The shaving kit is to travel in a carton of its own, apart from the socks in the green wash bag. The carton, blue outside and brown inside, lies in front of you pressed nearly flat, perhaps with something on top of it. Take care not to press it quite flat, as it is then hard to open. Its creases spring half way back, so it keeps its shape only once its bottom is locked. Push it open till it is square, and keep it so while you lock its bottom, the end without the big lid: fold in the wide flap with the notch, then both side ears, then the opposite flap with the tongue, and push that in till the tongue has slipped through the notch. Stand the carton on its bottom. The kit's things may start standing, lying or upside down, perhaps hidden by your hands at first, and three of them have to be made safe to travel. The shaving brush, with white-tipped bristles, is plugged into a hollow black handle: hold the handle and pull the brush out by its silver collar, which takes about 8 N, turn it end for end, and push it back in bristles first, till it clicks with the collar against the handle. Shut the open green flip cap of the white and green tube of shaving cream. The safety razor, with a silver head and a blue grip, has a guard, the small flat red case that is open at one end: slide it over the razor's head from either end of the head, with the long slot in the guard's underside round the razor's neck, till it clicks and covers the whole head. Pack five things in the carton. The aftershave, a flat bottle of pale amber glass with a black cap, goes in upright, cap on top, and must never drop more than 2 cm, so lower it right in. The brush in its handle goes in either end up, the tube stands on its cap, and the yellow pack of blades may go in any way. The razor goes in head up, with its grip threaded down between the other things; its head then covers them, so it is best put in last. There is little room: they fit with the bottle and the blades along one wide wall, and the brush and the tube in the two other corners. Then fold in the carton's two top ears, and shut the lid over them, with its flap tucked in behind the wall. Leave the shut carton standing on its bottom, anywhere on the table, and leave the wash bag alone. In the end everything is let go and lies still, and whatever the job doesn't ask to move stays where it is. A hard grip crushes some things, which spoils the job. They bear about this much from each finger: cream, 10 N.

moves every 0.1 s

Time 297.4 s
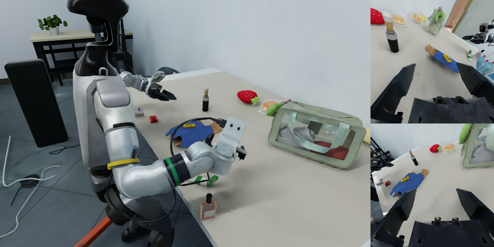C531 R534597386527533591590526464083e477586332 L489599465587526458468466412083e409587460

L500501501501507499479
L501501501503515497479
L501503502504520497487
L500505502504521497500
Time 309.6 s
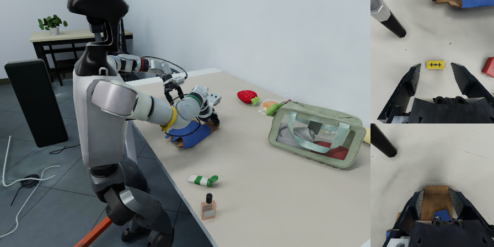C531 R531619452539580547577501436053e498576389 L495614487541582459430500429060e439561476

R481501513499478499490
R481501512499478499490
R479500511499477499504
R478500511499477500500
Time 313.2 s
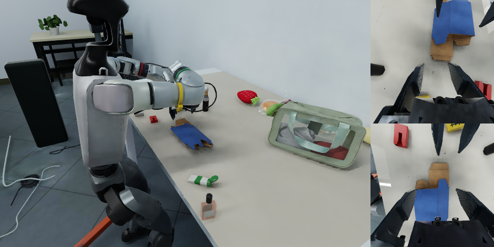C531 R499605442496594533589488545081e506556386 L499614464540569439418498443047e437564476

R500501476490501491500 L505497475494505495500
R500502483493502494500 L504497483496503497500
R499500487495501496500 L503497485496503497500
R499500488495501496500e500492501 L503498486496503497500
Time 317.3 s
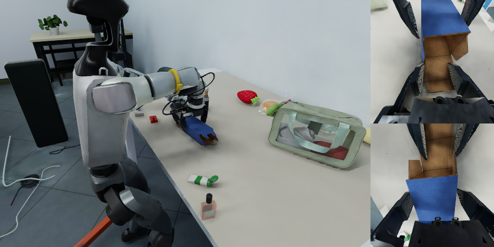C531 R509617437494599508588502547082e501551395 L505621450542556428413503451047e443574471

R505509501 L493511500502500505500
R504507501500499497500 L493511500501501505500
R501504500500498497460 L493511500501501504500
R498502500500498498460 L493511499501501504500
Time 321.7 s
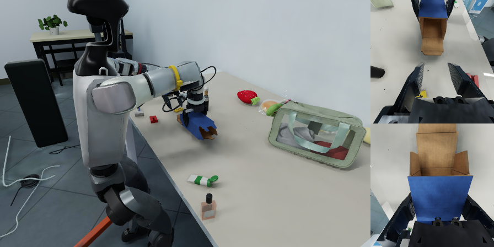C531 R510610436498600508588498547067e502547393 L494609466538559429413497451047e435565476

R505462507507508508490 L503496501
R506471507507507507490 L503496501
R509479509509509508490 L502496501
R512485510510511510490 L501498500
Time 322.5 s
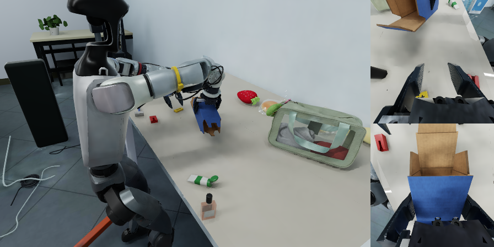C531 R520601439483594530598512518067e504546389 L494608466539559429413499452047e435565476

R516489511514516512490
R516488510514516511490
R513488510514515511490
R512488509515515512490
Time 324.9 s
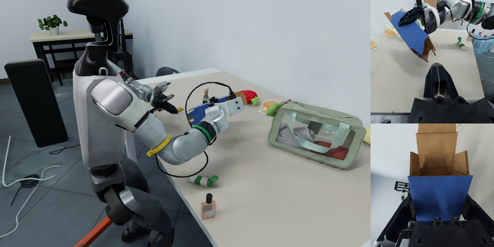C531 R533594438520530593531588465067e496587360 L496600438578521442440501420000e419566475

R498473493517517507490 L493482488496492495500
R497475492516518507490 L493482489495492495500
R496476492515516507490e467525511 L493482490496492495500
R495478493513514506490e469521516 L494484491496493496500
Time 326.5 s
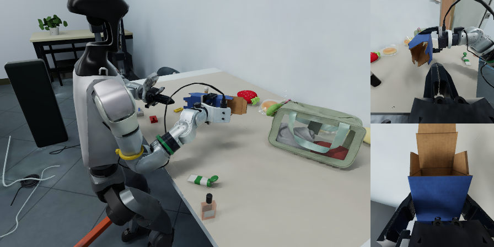C531 R530588431552513584499599485067e472602369 L493588435591508459459500409000e414562474

R496491502503499498490 L496501494
R496493502 L497501495
R497496502 L498501497
R498498501 L499501499
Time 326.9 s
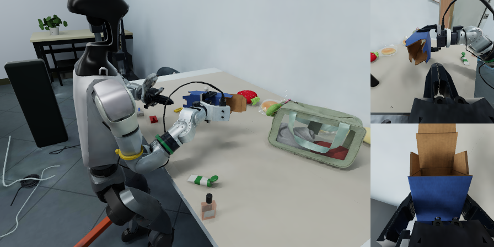C531 R530586432552511585500599487067e472602369 L492588434590508458458500409000e414562474

hold
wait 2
L508498496
L516497493
L522496490499500500500
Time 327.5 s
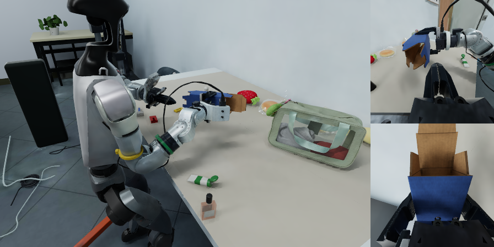C531 R530586432552511585501599487067e472602369 L495587432590506457457500410000e416564474

L522498491
L522500499
L521502508
L522503517
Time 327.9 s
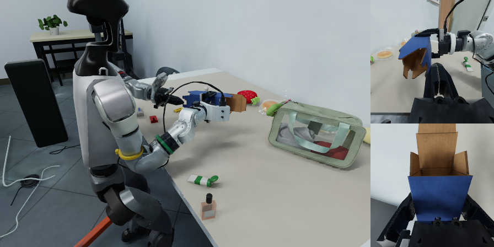C531 R530586432552511585501599487067e472602369 L502586431590507457457499410000e421569475

L522502520
L523500513
L525499506
L509502510
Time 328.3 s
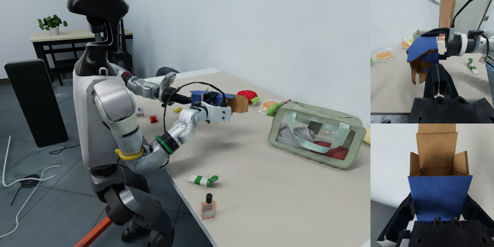C531 R531586430554511583499599488067e472602369 L509587434590507456456498410000e425570475

R496500503 L493507518
R496500504 L481508523
R503499499 L481504521500500496500
R503499498 L488508516501500496500
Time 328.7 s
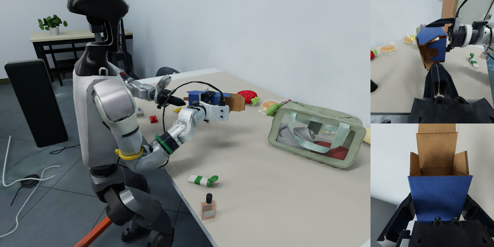C531 R529586432551511585501599487067e472602369 L503592440590509458458496409000e420569474

R503500498 L495513512501500496500
R502500499 L502520508502500497500
L504525505
L515516500
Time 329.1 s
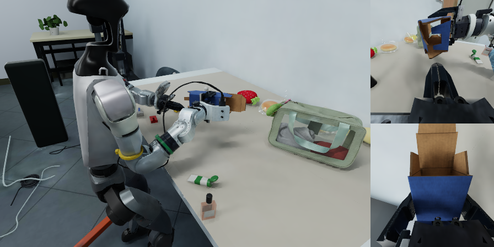C531 R529586432552511585501599487067e472602369 L503598442590506457457498410000e420574473

L523506496e515518494
L521490497e512506499
L515478501
L514473501
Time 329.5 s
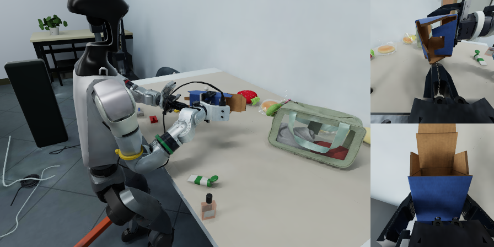C531 R530586432552511585500599487067e472602369 L508596440590508457456499410000e423576472

L518475497
L504481501
R498501501 L488483506
R497502502 L477480509499499497500
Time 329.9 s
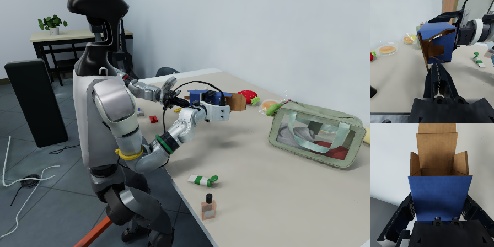C531 R530586432552510585501599488067e472602369 L507593441590510457457499410000e422572474

R501502499 L476478508499500496500
L484474508499500497500
L492469509499500497500
L499464509499500497500
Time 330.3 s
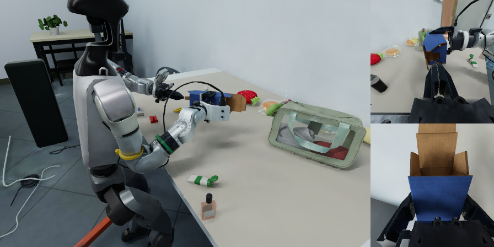C531 R530586432552511585500599487067e472602369 L501585444590509458458499409000e417563475

L501464510
L507469506
L512475503
L517488498
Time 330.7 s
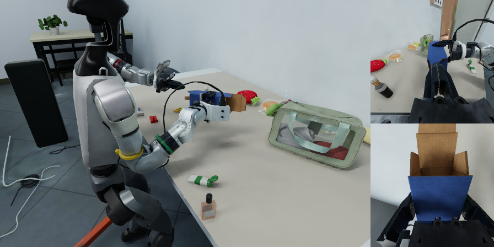C531 R530586432552511585500599487067e472602369 L503576445590507457457499410000e417558475

L520496496
L518510496
L513523499
L514523498
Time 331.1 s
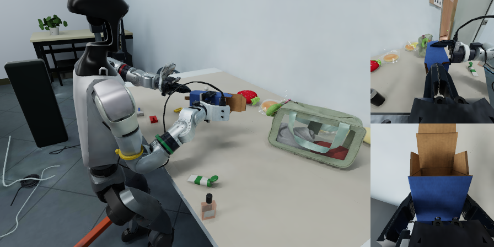C531 R530586432552511585500599487067e472602369 L508580441590505456456497410000e421564476

L518517496
L504512503
R497498502 L487510511
R496497503 L475505516
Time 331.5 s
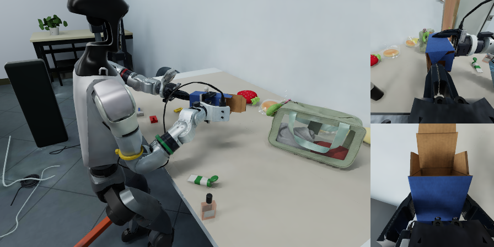C531 R530586432552511585501599487067e472602369 L507586443590510458458497409000e421567475

R501498500 L474496513501500496500e475488497
L481495514501501495500e481492497
L488495515501501495500
L501497521502500496500
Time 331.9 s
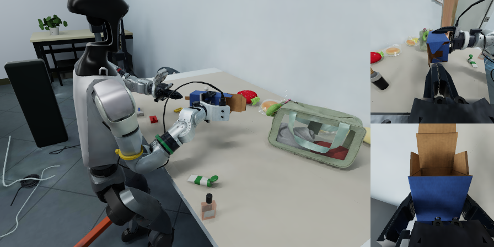C531 R530586432552511585501599487067e472602369 L500587447590508457457497410000e415565474

L508503524
L516504522
L519504518
L521502504
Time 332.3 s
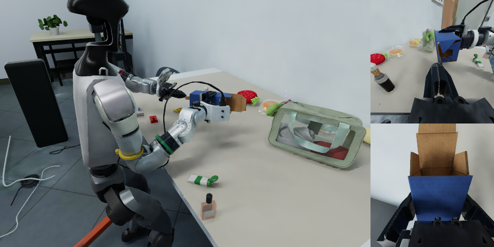C531 R530586432552511585501599487067e472602369 L505589451590506457457499410000e418568474

L521500493
L512497482
L502496476
L502495475
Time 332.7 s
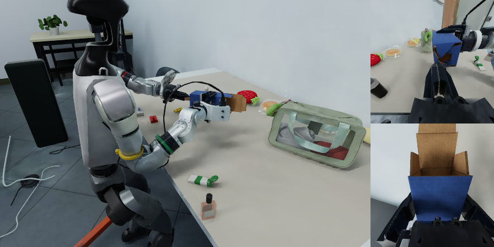C531 R530586432552511585500599487067e472602369 L508588446590507458458498409000e421571474

L508494477
L511495483
R498499501 L510496488
R498500501 L510497494
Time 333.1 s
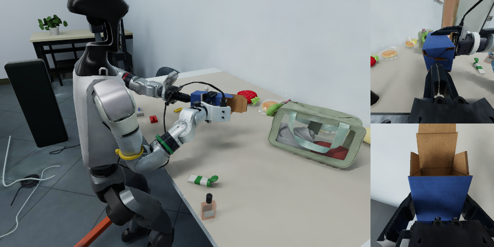C531 R531586431553511584500599487067e472602369 L511588440591507458458498409000e424573474

R498500501 L510497496
R497500502 L511497496
R495499503 L511496495
R495499503 L508497497
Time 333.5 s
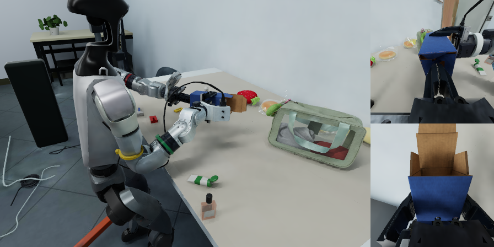C531 R530586432552511585501599487067e472602369 L514588438590507457457498410000e427574473

L505496500
R503500497 L504497504
R503500497 L504496504
R503500498 L491498509
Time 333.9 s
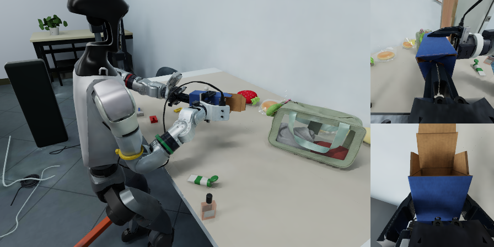C531 R529586432551511585501599487067e472602369 L514588437590508457457498410000e427574473

R502501498 L481499513
R502501499 L476497514
L486491506500501496500e484496499
L489491505500501496500e487497499
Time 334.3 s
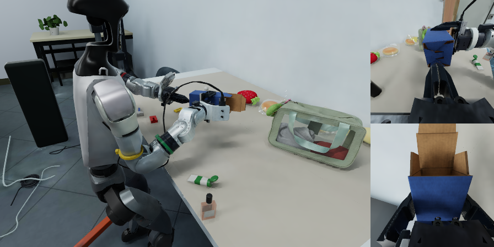C531 R529586432552511585501599487067e472602369 L507589442591509458458497409000e420571474

L489493505500501497500
L488494506
L490494504
L492494504
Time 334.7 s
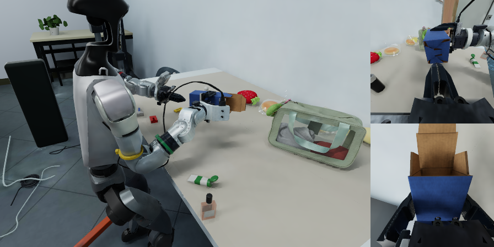C531 R529586432552511585501599487067e472602369 L503589443590508458458498409000e416569473

L493495504
L493496504
L493496503
L494496503
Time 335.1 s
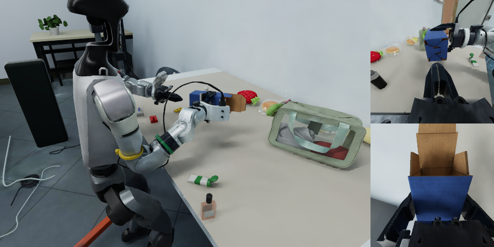C531 R530586432552511585500599487067e472602369 L500589445590508458458498409000e414567473

L497496502
L499496501
L500497501
L500498501
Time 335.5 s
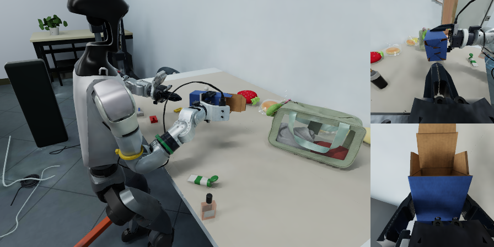C531 R530586432552511585500599487067e472602369 L499589445590507458458498409000e414567473

L500498501
L500498501
hold
hold
hold
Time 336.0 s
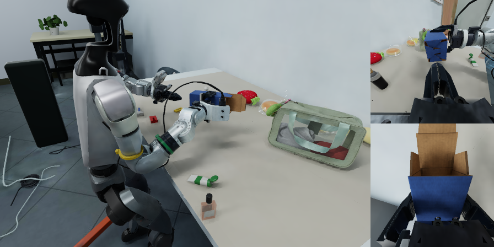C531 R530586432552511585500599487067e473602369 L499588445590507458458499409000e414567473

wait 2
R512501494496501494490 L501498501507501495540
R525503489493502489490 L502497501513502490540
R534505485490502485490 L503497502518502487540
R535507484490503485490 L503496502519502486532
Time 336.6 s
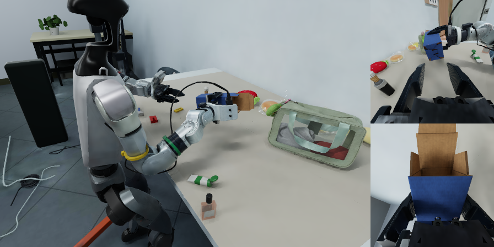C531 R537586429554510584513597480067e478600366 L500587445590504456456516412049e414568473

R531507485490503485490e517493493 L503496502520502485519
R527506486490503485490e513494495 L503496502520502485508
R519505489490503485490 L503496502520503485500
R514505490489503484490 L503495503520503486500
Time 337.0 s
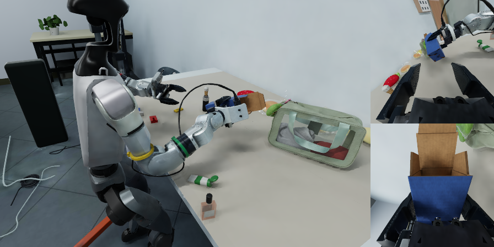C531 R545588425558509581530590469067e482598363 L501585445588499453458543420062e415570473

R504504495489503484490 L503495503519502486500
R499504497489503484490 L503496503519502486500
R491503499490503484490 L503496502519502485500
R488501501490503483490 L503495503520502485500
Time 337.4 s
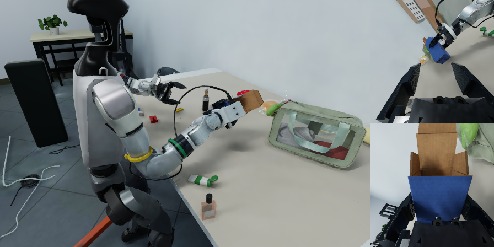C531 R544590425561509579544579457067e481599362 L501584446586496449464567435062e417572472

R485500502490504482490 L503495503519502485500
R483500504490503482490 L503495503519502486500
R481500504491503482490 L503496502519502486500
R480500504491503483490 L503496503519502486500e506508498
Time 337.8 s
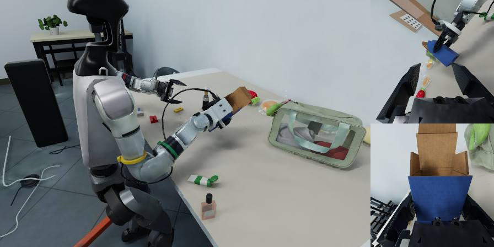C531 R537591427564505576557563448067e475601360 L502582446583495444475585454062e419574472

R478499505491503483490 L504495503519502485500e507509498
R477499506490503482490 L504494504519502485500
R477500506490504482490 L504494504520502485500
R477500506490504482490 L503495503519502486500
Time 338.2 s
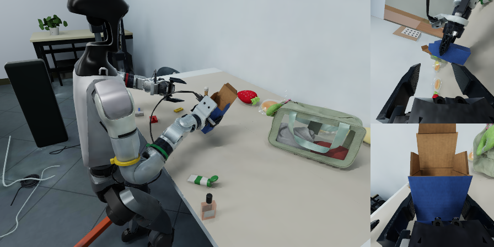C531 R529592430567502574566544440067e470602359 L503580446580494440489596476062e421576472

R476500506490504483490 L503495503518502486500
R476500505490503483490 L503495503518502485500
R476501506491503483490 L504495503518502485500
R476501506491503482490 L504495503519502485500
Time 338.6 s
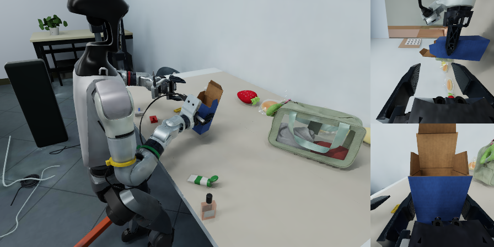C531 R521592432568497573571524434067e466602358 L503579447577496436505600499062e424576472

R476503505491503483490 L504494503518502486500
R478505504491503485490 L503494503516502487500
R483504503493503489490 L503495502512502490500
R490507501496502493490 L503495502510501491500
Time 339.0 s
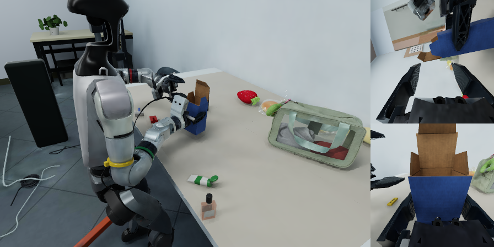C531 R514594434569492572572506431067e464603358 L503578446574499432518597517062e426575473

R494510500498502496490 L503495502508501492500
R497511499498502497490 L503495502507501492500
R497510498498502498490 L503494501506501492500
R498508498 L503494502505500493500
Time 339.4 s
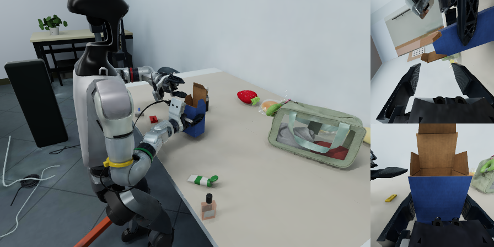C531 R512597435569492572572502431067e463603358 L503578447572500431525593526062e426575473

R499508498 L503494502508500492500
R499509498 L503492501511501489500
R499508498 L503492501512502489500
R499505498 L503493501507501492500
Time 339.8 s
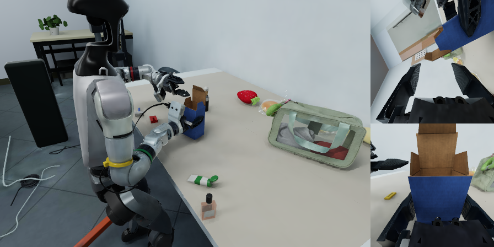C531 R512599435569492572572501431067e463603358 L504578447571502430533587536062e427574473

R500503498 L502495501503500496500
R500501498 L502495500
R500501497 L501495500
R500500497 L501495501
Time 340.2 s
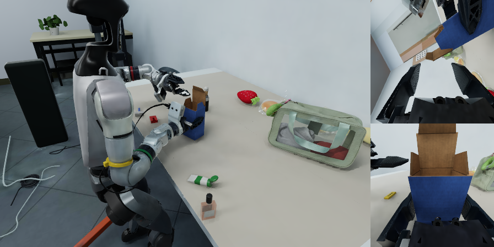C531 R512600435569492572572501430067e463603358 L504577447571502430535586538062e427574473

R500500498 L501495501
L501496500
L501496500
L501497500
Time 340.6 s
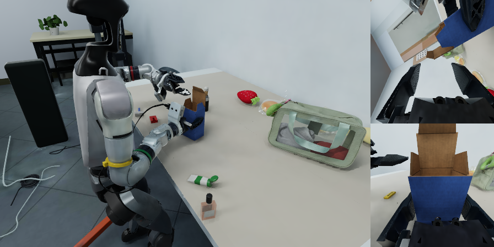C531 R512600435570492571571501430067e463603358 L504577447571501430535586537062e427574473

hold
hold
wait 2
L512500491
L523499481500501500500
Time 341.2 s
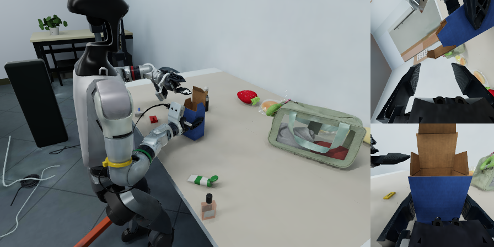C531 R512600434570492571571501430067e463603358 L507575445571500430537585537062e429575473

L519501483
L520504482
L524504480500501502500
L520502482
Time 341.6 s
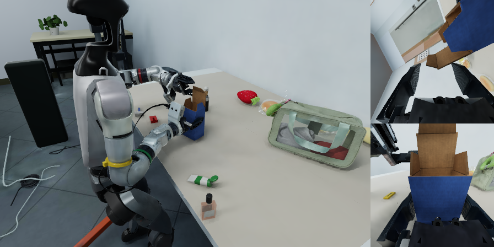C531 R512600434570492571571501430067e463603358 L515574438570499428538585536062e437577471

L509505493
L503510501
L503512501499500502500
L504514502
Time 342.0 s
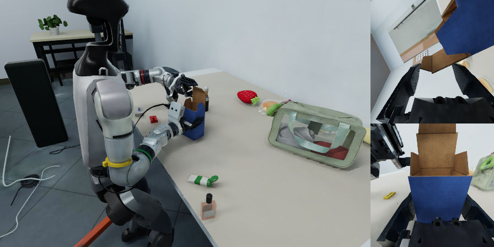C531 R512600434570492571571501430067e463603358 L516577439570500429536586535062e439577471

L504514502499500503500
L504512503496501506500
L505513503493501511500
L504514502490501514500
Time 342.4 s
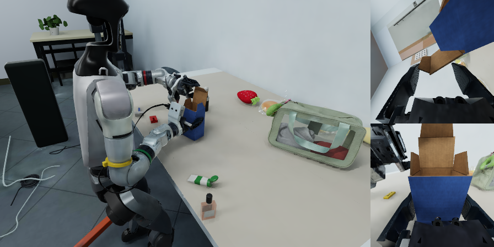C531 R512600434570492571571501430067e463603358 L518578440570498429531590529063e441577470

L503514502489501514500
L503513501489501514500
L503512501489501514500
L502512500489501514500
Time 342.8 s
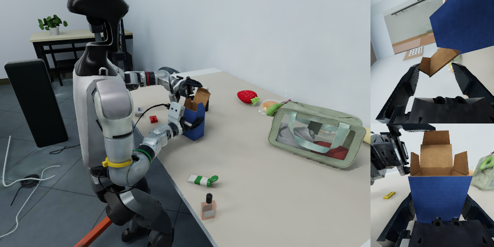C531 R512600434570492571571501430067e463603358 L520581442571499430518597516063e444577469

L501513499489501514500
L500513498489501514500
L500512498488502514500
L500511497488502513500
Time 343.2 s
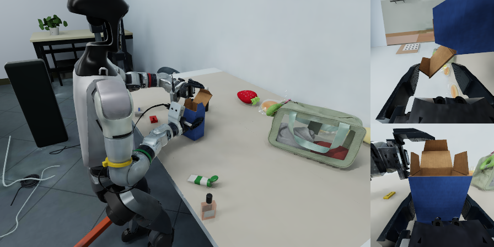C531 R512600434570492571571501430067e463603358 L521584444572499430504600502063e446577469

L500511497488502513500
L499509496493502509500
L498507496497502506500
L498505495500502503460
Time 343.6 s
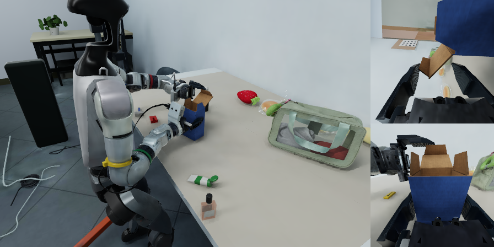C531 R512600434570492571571501430067e463603358 L522585444572498431496600493056e447578468

L498505495501502502460
L498506495501502502469
L498505495501502502489
L498504496
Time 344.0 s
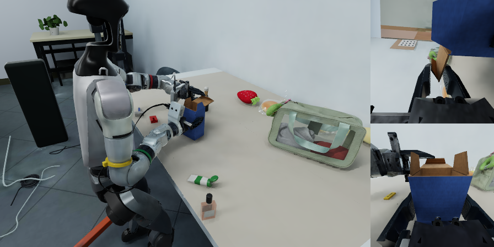C531 R512599434570491571571502430067e463603358 L521586444572500430495600494020e447578468

L498502496
L499501498
hold
hold
